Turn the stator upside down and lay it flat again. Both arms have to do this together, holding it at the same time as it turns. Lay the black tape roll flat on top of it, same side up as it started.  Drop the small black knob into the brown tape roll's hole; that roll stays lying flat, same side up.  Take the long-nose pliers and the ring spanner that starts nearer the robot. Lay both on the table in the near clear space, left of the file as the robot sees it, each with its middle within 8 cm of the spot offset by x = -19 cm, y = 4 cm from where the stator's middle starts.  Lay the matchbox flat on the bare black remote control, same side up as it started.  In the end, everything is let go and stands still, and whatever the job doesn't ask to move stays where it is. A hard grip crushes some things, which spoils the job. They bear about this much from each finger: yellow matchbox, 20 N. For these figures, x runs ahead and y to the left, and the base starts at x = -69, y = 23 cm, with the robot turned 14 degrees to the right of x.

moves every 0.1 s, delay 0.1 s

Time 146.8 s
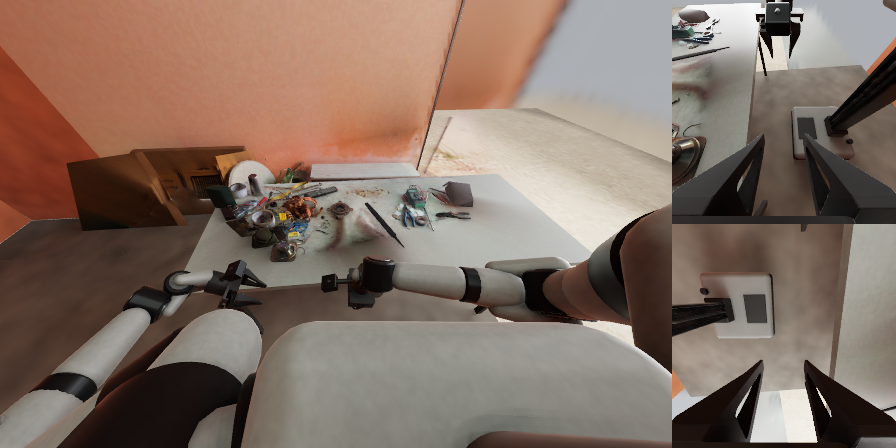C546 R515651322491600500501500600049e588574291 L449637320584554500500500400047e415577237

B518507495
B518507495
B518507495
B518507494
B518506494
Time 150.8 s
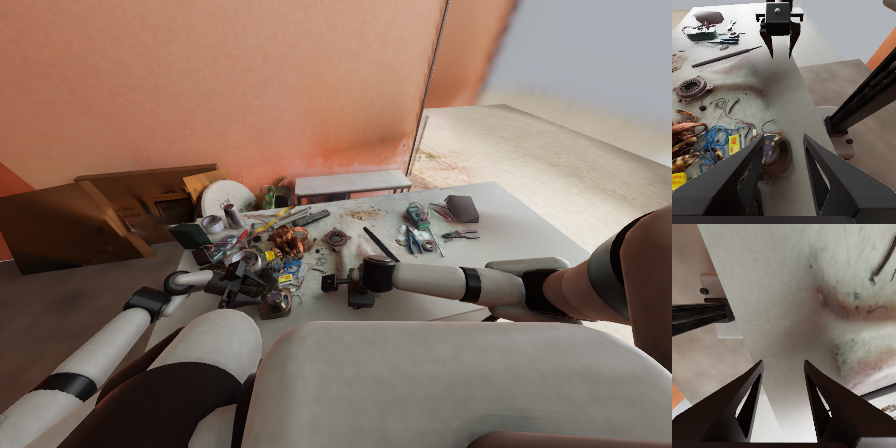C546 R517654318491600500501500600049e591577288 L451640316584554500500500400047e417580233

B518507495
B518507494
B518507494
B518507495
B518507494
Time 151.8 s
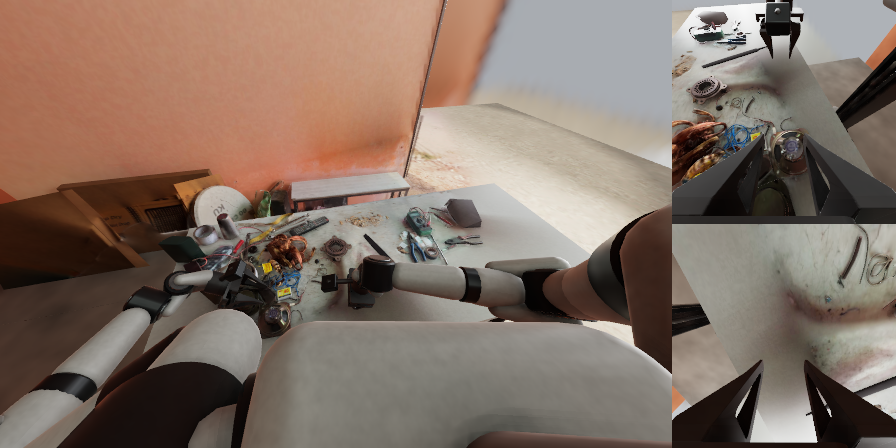C546 R514648316491600500502500600049e587571285 L448634315584554499499500400047e413574232

B518506494
B518506495
B518506495
B518507495
B518507495
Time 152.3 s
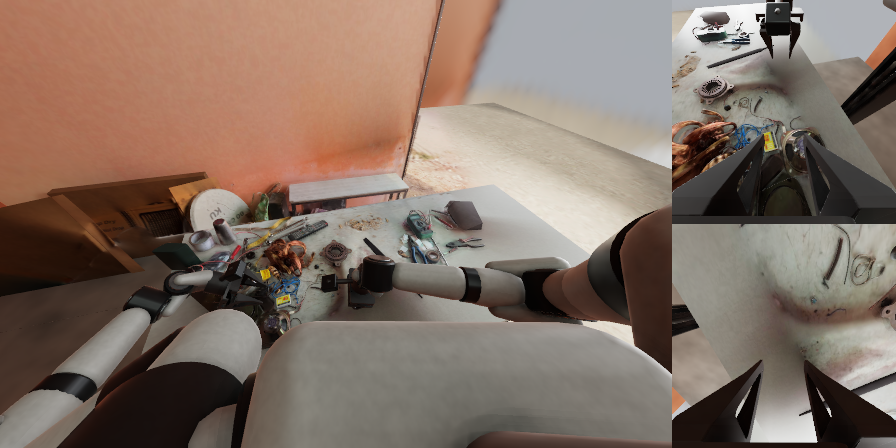C546 R516655315491600500501500600049e589578284 L449640313584554500500500400047e415580229

B519507494
B519507494
B519507494
B518507495
B518507495
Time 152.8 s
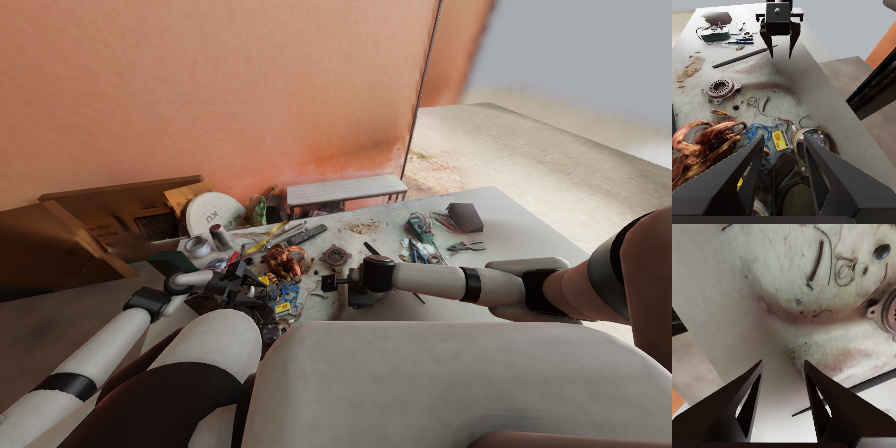C546 R512652318491600500501500600049e586574288 L446637316584554500500500400047e412577233

B518507495
B518507494
B518507494
B518507495
B518507495
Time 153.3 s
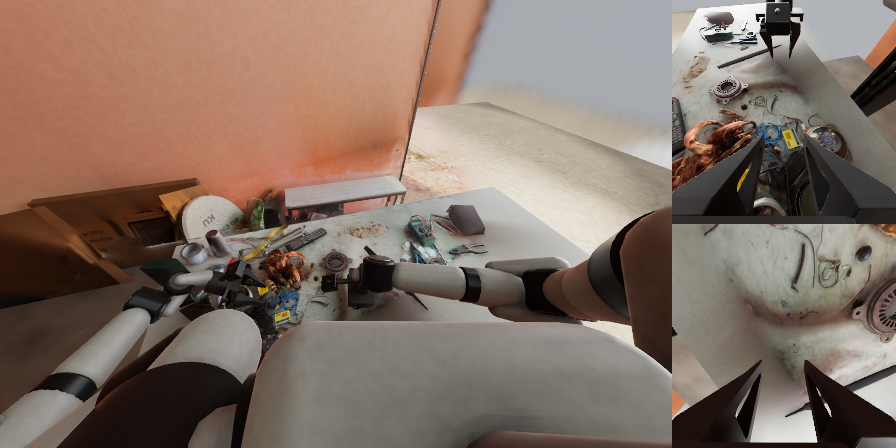C545 R520651318491600500501500600049e593574287 L454636316584554500500500400047e420576232

B518507494
B518507494
B518507494
B518507495
B518507495
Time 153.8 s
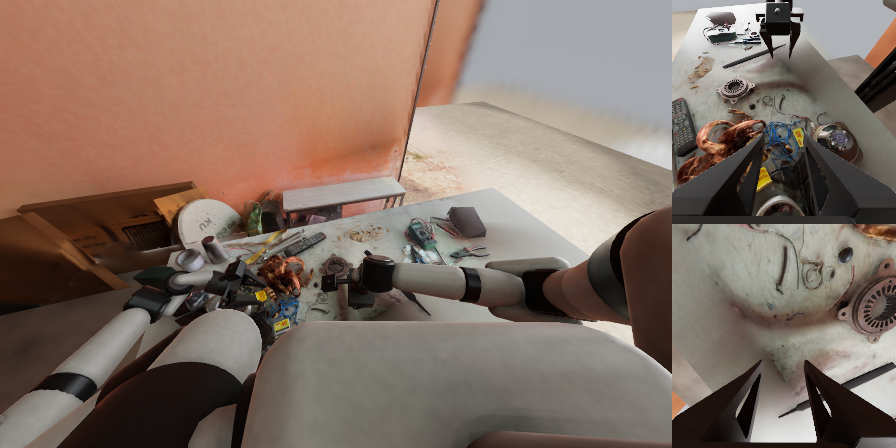C546 R516653318491600500500500600049e590576288 L450638316584554501501500400047e417578233

B518507495
B518507495
B518507494
B518507494
B518507495
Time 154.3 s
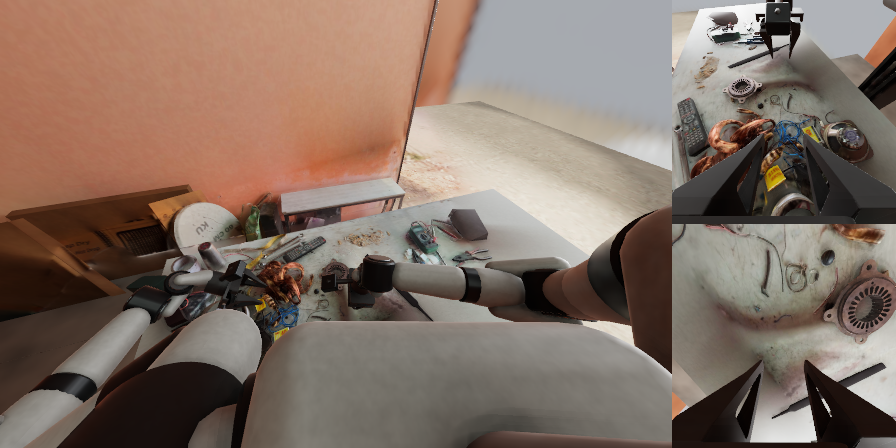C546 R515655316491600500500500600049e588578286 L449640313584554501501500400047e415580230

B518507495
B518507495
B518507494
B518507494
B518507495
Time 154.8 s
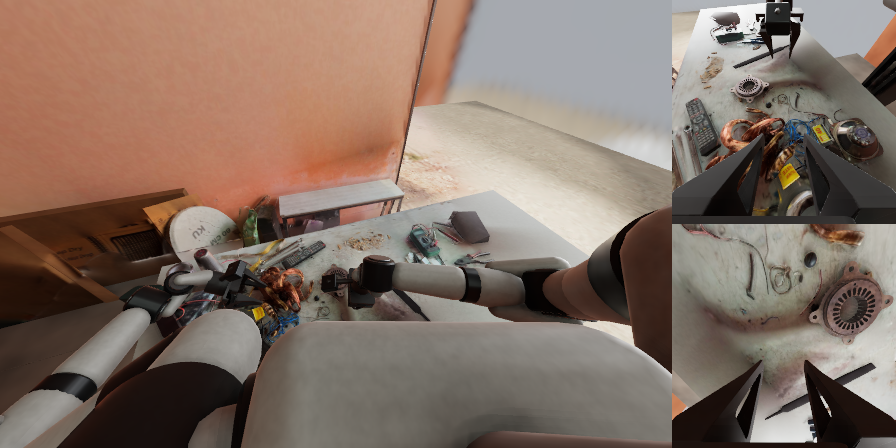C546 R516654317491600500501500600049e590577287 L450639315584554500500500400047e416579232

B513505496
B509503498
hold
hold
hold
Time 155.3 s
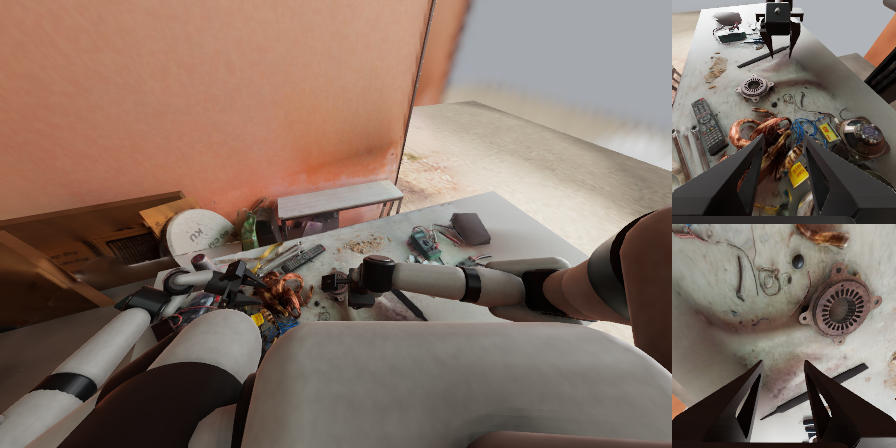C546 R513657316491600500501500600049e586579286 L447642314584554500500500400047e413582230

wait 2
R499499503500495500508
R497500506500490499508
R497501512501484498505
R495502516502479497500
R493501522503474497500
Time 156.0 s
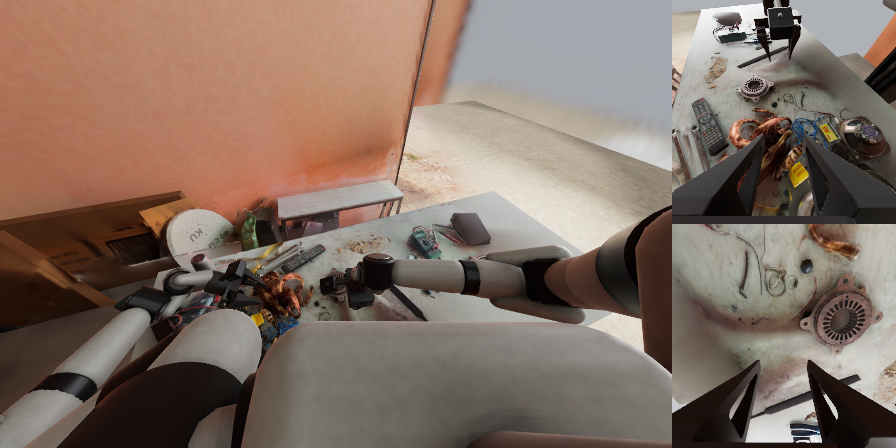C546 R511658318492600497480501598057e585574290 L447642314584554500500500400047e413582230

R492500525503471497500
R492501525503470497500
R492502524503471496500
R493506521503472496500
R492509520502473497500
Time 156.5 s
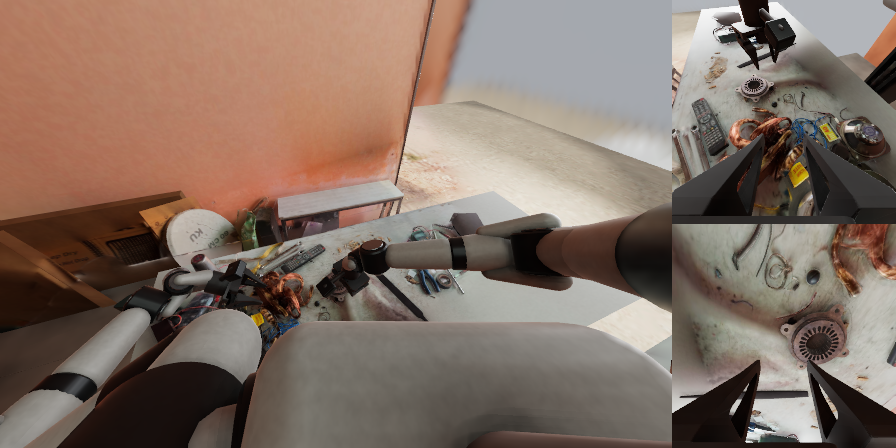C546 R507661329497600498433499575057e579566297 L447642314584554500500500400047e413582230

R495515514501480498500
R497518510501488498500
R497511505501494499500
R496503501
R497499501
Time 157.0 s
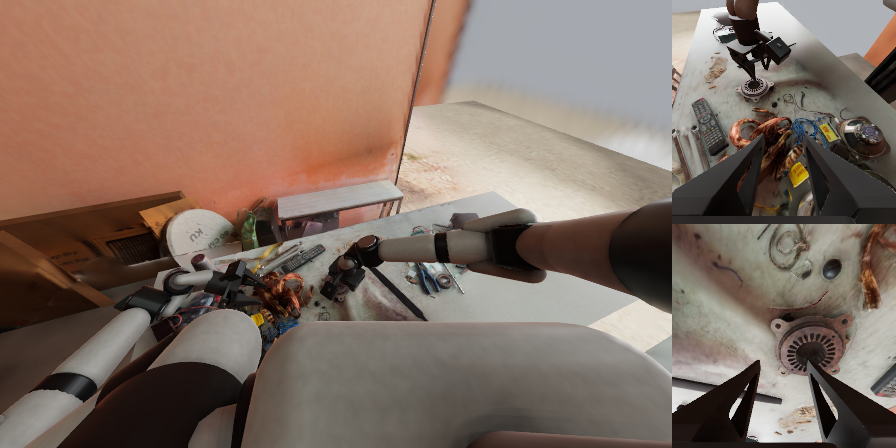C546 R506667334501600498420502560057e573566300 L447642314584554500500500400047e413582230

R498499501
R498498501
R499499500
hold
R499502500
R499505500
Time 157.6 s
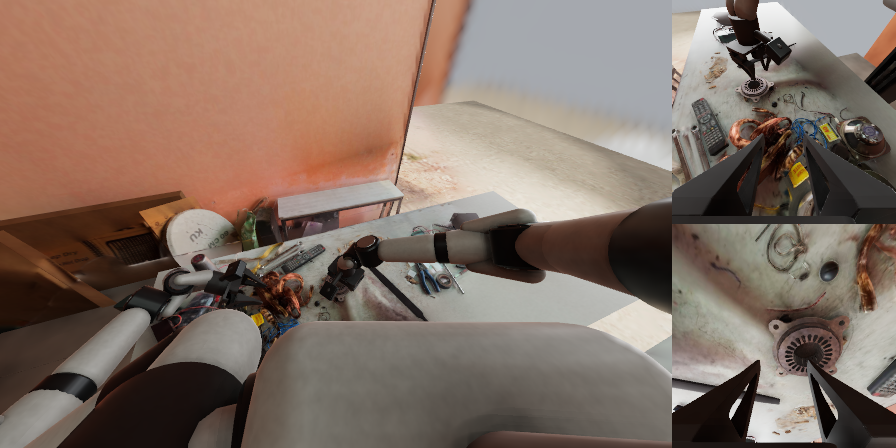C546 R506667334500600499419501559057e573567299 L447642314584554500500500400047e413582230

R500505500
R502505500
R501505501
R501505501
R500505501
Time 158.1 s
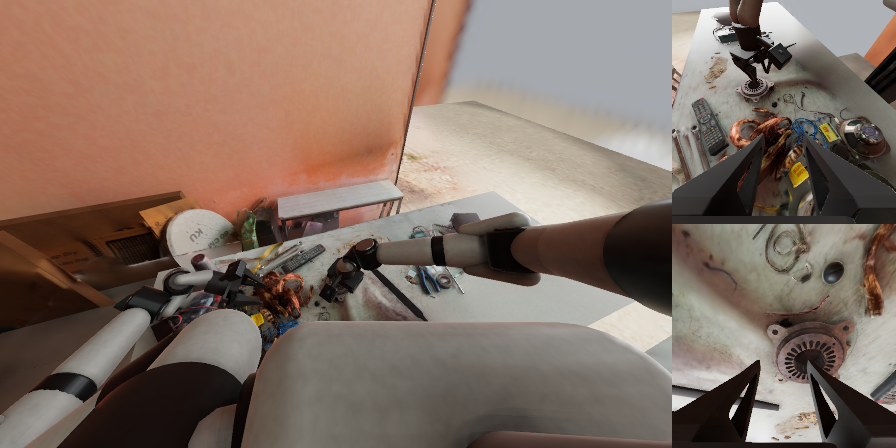C546 R506670333500600499419501559057e572568299 L447642314584554500500500400047e413582230

R501506501
R501505501
R501505501
R500505502
R500504502
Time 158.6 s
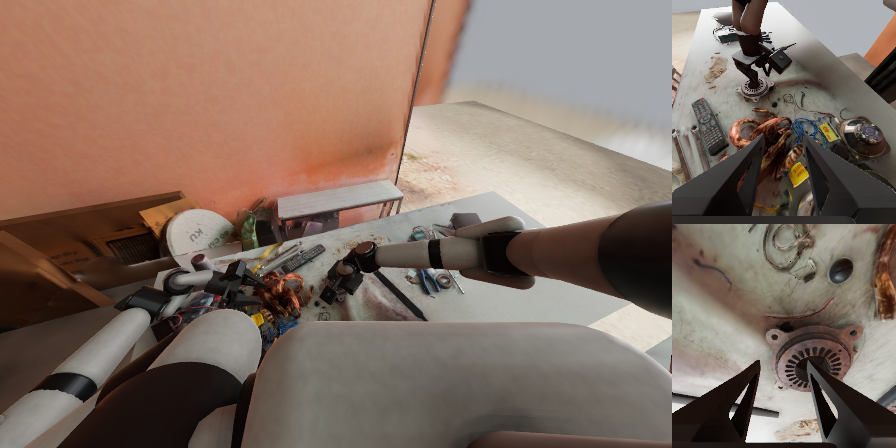C546 R506674333500600499419501559057e571570299 L447642314584554500500500400047e413582230

R500503501
R501504501
R501505501
R501505501
R500504501
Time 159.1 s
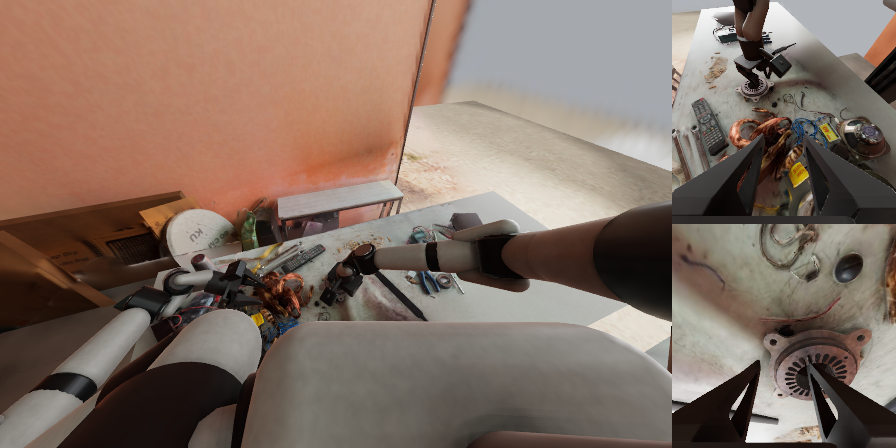C546 R506676333500600499419501559057e570572299 L447642314584554500500500400047e413582230

R500504502
R500500500
R500500500
R501499499
hold
R504499500500501500482
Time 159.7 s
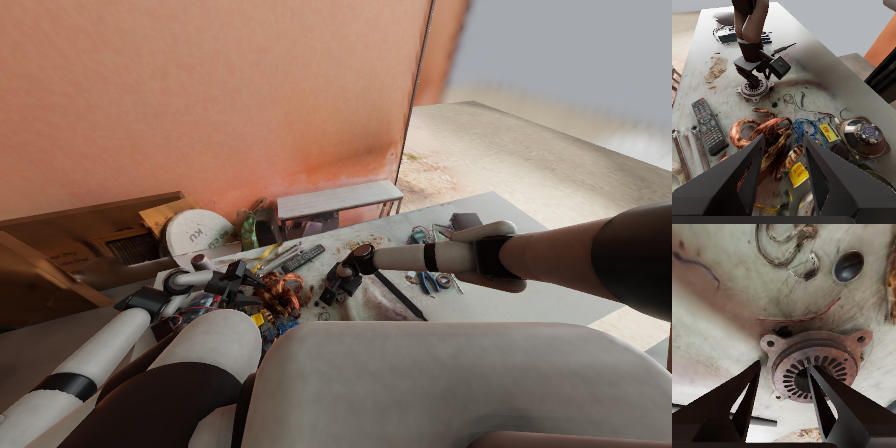C546 R505677334500600499419501558056e569572299 L447642314584554500500500400047e413582230

R505497500500501499482
R504497499500501499460
R503498500500501499463
R502498500500500500466
R502499500500500500466
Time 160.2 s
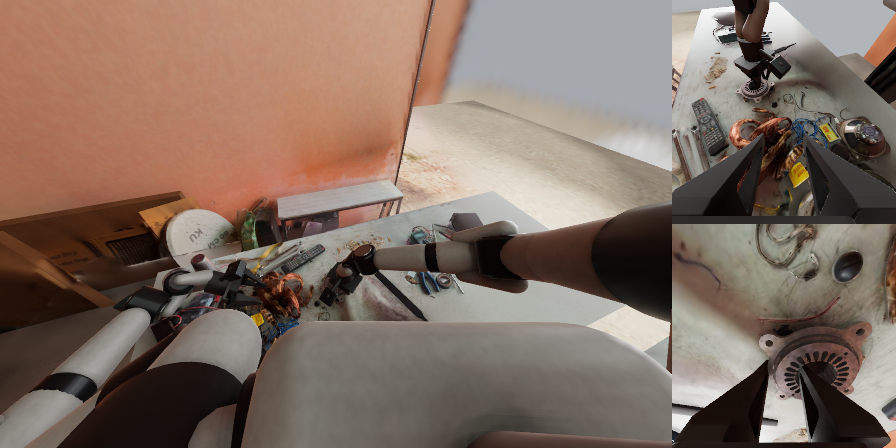C546 R505676334500600499419500559035e569572298 L447642314584554500500500400047e413582230

R502499499500501499466
R502498500
R502498500
R502495500
R501491501
R499480502 L500494504501499496500
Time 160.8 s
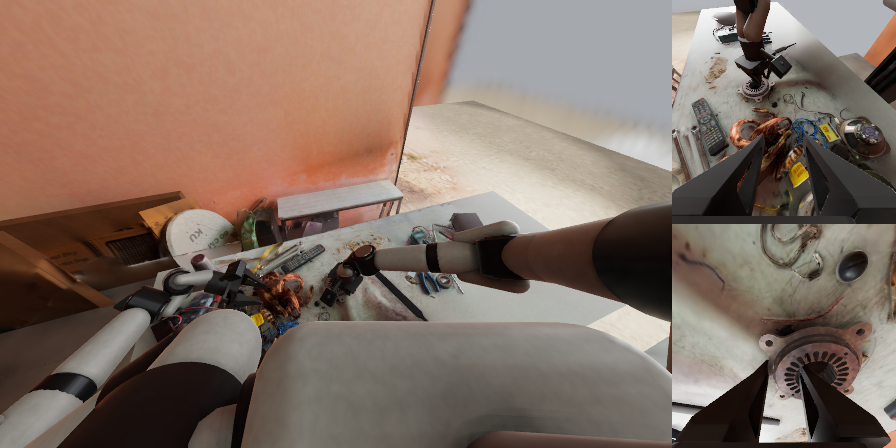C546 R507676333501600499419502559035e571570299 L447642314584554500500500400047e413582231

R498471503 L500488508501498492500
R494457506 L500477515502495485500e496496510
R495449507501502501490 L501469519503494481500e496495513
R495443506501505501490 L499464524503493478500
R494439506502508501490 L499459528504493475500
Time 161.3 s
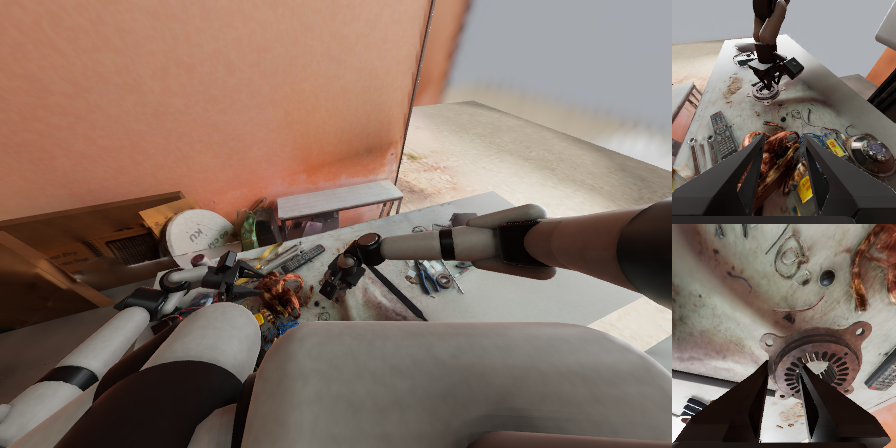C546 R506658332501600498421503562035e576561300 L447632320594533508508501400047e413582235

R491436507502510501490 L500457529505492473500
R489435507502511501490 L501456528505492473500e504505514
R489436506502511501490 L505457526504493473500e504505514
R489437505502511501490 L507458525504494474500
R490436505502511500490 L511456523505495473500
